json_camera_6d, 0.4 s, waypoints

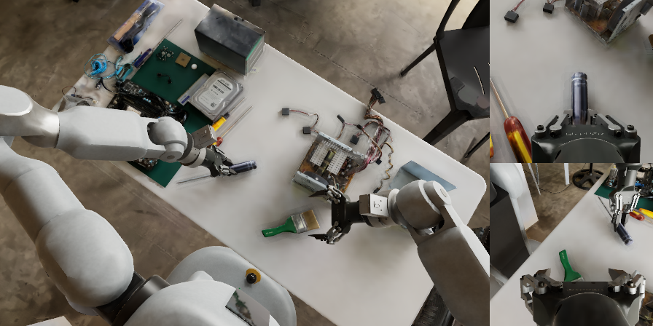R 162 134 994, -64 16 75, 6 -97 26, 95. L -31 20 1165, 53 25 81, 25 87 -43, 23. Camera 1148, 0 -26 -97
{"right": {"position": [0.162, 0.134, 0.994], "rotation": [-0.768, -0.205, -0.606, 0.056, -0.965, 0.256], "gripper": 0.095}, "left": {"position": [-0.031, 0.020, 1.165], "rotation": [0.812, -0.429, -0.396, 0.249, 0.868, -0.429], "gripper": 0.023}}

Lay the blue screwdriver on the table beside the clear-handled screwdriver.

{"right": {"position": [0.162, 0.134, 0.994], "rotation": [-0.769, -0.205, -0.606, 0.056, -0.965, 0.256], "gripper": 0.095}, "left": {"position": [-0.031, 0.020, 1.166], "rotation": [0.810, -0.428, -0.400, 0.249, 0.869, -0.427], "gripper": 0.044}}
